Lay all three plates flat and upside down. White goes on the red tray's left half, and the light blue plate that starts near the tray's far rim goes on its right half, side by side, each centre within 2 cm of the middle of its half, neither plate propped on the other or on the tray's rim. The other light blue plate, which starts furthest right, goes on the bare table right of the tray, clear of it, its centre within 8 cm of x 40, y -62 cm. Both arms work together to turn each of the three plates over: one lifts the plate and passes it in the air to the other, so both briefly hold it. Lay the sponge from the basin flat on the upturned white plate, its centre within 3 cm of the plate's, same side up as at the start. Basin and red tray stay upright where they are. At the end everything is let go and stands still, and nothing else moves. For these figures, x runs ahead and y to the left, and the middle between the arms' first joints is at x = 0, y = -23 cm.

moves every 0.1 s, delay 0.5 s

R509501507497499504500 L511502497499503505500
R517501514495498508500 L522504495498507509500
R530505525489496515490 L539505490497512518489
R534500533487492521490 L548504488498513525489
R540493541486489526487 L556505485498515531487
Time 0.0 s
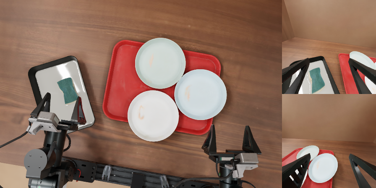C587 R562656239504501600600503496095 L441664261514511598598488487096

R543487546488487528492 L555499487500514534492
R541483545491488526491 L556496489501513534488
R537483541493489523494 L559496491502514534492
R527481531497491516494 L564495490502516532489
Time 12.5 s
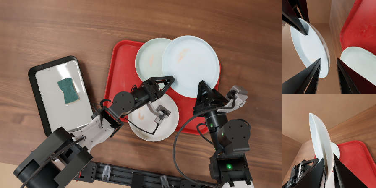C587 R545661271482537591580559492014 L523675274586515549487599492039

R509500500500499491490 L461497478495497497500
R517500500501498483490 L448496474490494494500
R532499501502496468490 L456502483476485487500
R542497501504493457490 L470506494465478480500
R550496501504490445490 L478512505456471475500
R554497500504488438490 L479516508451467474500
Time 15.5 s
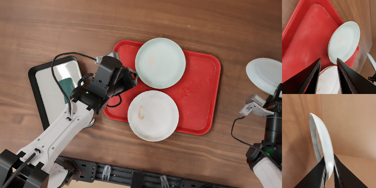C587 R607671270525519595505402518014 L492693279548581533577443529039

hold
hold
hold
hold
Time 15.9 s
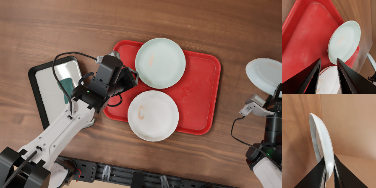C587 R607671270525519595505402518014 L492694279548582532577444530039

hold
hold
hold
R501505501499500500490 L498500504501505501500
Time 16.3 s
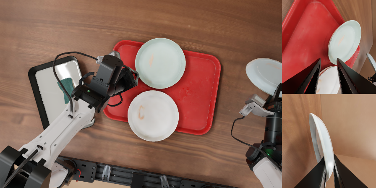C587 R607671270525519595505402518014 L492694279548582532577444530039

R501510503 L496499508501509502500
R501514504498500500490 L495497511502511502500
R501515504 L496496511503512501500
R501513505498500499490 L502502509503509500500
R501512505498499499490 L507509507502506500500
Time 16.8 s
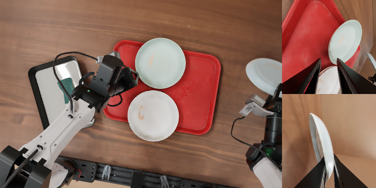C587 R607671270525519595505402518014 L492694279548582531577444530039

R499511500494499500514 L509514505501503500495
R498511495491499502508 L510514506501502500495
R497515491489499502510 L511512507502501499494
R499504491492499499500 L513512506
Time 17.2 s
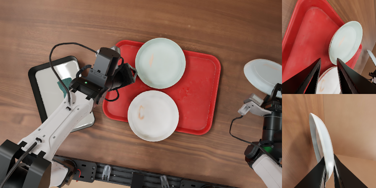C587 R607676270525521595506402520014 L491694282548583527581446522039

R499504490492499498509 L513512504501501500493
R498506490491498498507 L512513504500500500494
R498507490490498498510 L509507504501499500493
R498507491490498497507 L505503503501499500495
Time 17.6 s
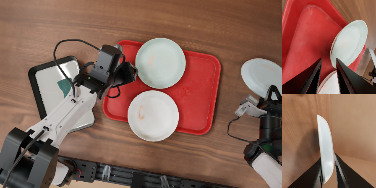C587 R606685268523532592512405529023 L492699284549584525582446520034

R500504493491499497511 L504499502501498500494
R503503494492499496507 L503499503
R505502495492500496509 L503499502
R507501497492500495506 L502500502
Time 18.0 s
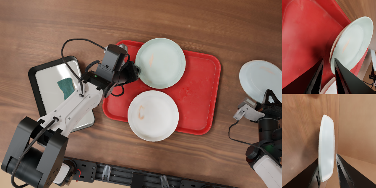C587 R605691264521544587517411542033 L495704285549583525582446518025

R507495497494500495507 L502500502
R508489497496500494505
R507486495497499494505 L500501500500499500481
R507487493497500494500 L500500500500500500481
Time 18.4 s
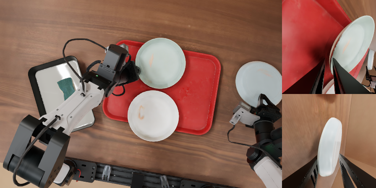C587 R602699259516559579520419556048 L496704286550583525582446518019

R506487493498500495500 L500500500500500500495
R505487493498499495500 L499501499500500500495
R504489495499499495500 L499501499500500500495
R504490499500499495500
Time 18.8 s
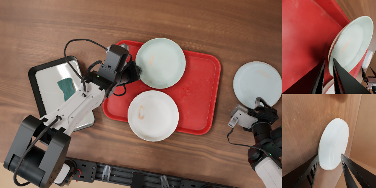C587 R601701255515566574521425563056 L497704286550583526582445519006

R503492501500499496500 L499501499
R503493500500499497500
R503493500500499497500
R503493501500499496500
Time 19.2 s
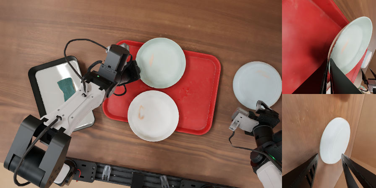C587 R602700253516568572521427565057 L497703286550583526582445519006

R503493502501500497500 L499501499
R503495502 L499501499
R502497502 L499501498
R501498502 L499501498
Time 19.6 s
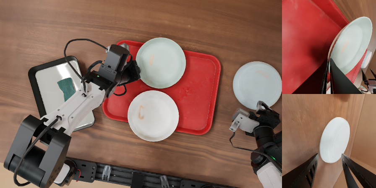C587 R602700252516568571520427565057 L497703286550583526581445518006

R501498502 L499501498
R501498502 L499501498
R500497502 L499501498
R500498502 L499501498
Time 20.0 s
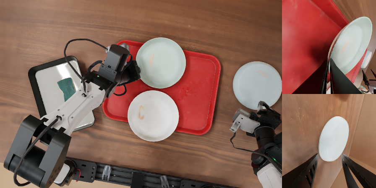C587 R602699252517568572519426565057 L497703286550583526581445518006

R500498502 L499501498
L499501498
L499501498
L499501499
L499501499
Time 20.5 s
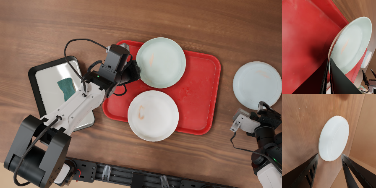C587 R603699252518568572519426565057 L497703286550582526581445518006

R499490497 L500499505
R499480493 L500496512
R496464492502501501500 L502482517
R495455492503501502500 L504468522
R478454495506508517505 L511456517505499491495
R463456499508515531505 L518445513510498481495
R448462504510521545500 L527443499512496469495
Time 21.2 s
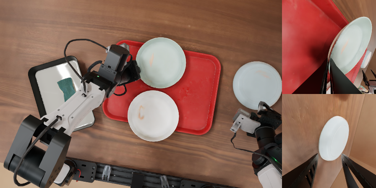C587 R602697251517569571519427566057 L497703286550583526581445519006

R439465509511524553500 L532444484512495461495
R435467509511527559500 L533455471508495459495
R434468508510528562500 L535465462503497459495
R434469506509529565505 L533469463500498462495
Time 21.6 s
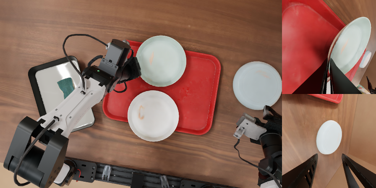C587 R598684248515570570528429565060 L497699288549583525582446520005

R434475503506529567505 L528472468498498466495
R435481500503529568500 L520481479497498474495
R439486499500529568500 L514493486495498482495
R450491500498529563500 L507500495494497490495
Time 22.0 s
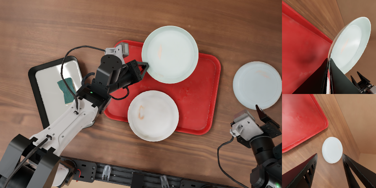C587 R577669251498562579574448543061 L507684284576546546548413507005

R461496501496529557500 L505497500496498494495
R478503501494525545500 L503495504499499496495
R489507501494522534500 L503494504501499497495
R501511501494517521500 L504495503
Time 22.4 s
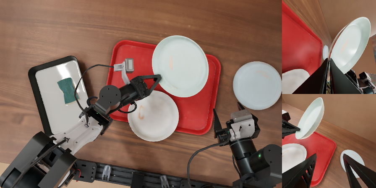C587 R553655253481543588597498522066 L515676275587518547518402504005

R505513501495512512500 L504495503
R506514501496508505500 L504495502
R503515500496504502500 L503495502
R502515500497502500500 L503494502
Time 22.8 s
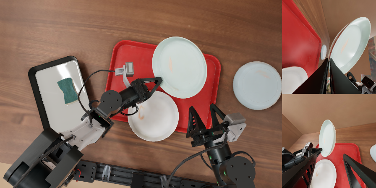C587 R539649254479532592590544505066 L515676274586517548515401509005

R501515500497501500500 L503495502
R500513500497501499500 L503495502
R500508500 L502496502
R500504500 L501498501
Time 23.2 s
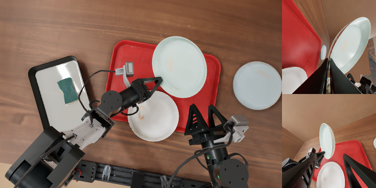C587 R540649254484532594585553497066 L515676274586516548514401509005

R500503500 L500499501
hold
hold
hold
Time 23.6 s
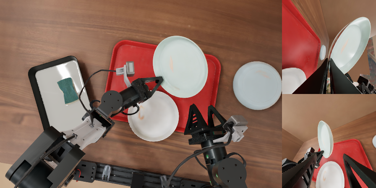C587 R540651254485533593585553495066 L516675275586515548513401508005

hold
R499504508500499501500
R498509517499499502500
R497516525497499502496
